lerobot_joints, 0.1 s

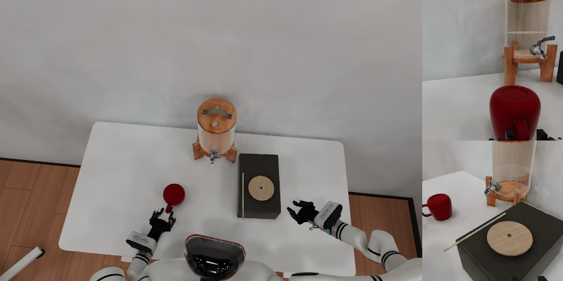R joints 4 39 -152 -93 17 -36 43, 296 -307 186, 53 57 -63, 73 -69 0, 28. L joints 38 -118 116 76 30 33 -29, 293 181 68, 89 -31 -34, -33 -94 0, 36. Camera -12 -7 1361, 44 1 -90, 1 -100 0
{"right_j1.pos": 4.4, "right_j2.pos": 38.8, "right_j3.pos": -151.5, "right_j4.pos": -92.7, "right_j5.pos": 16.8, "right_j6.pos": -36.4, "right_j7.pos": 43.0, "right_grip.pos": 47, "left_j1.pos": 38.0, "left_j2.pos": -117.9, "left_j3.pos": 116.4, "left_j4.pos": 76.3, "left_j5.pos": 30.4, "left_j6.pos": 33.1, "left_j7.pos": -29.2, "left_grip.pos": 60}

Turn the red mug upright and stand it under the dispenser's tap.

{"right_j1.pos": 4.4, "right_j2.pos": 38.8, "right_j3.pos": -151.5, "right_j4.pos": -92.7, "right_j5.pos": 16.8, "right_j6.pos": -36.4, "right_j7.pos": 43.0, "right_grip.pos": 47, "left_j1.pos": 36.1, "left_j2.pos": -117.9, "left_j3.pos": 117.3, "left_j4.pos": 75.3, "left_j5.pos": 27.1, "left_j6.pos": 31.8, "left_j7.pos": -26.6, "left_grip.pos": 58}
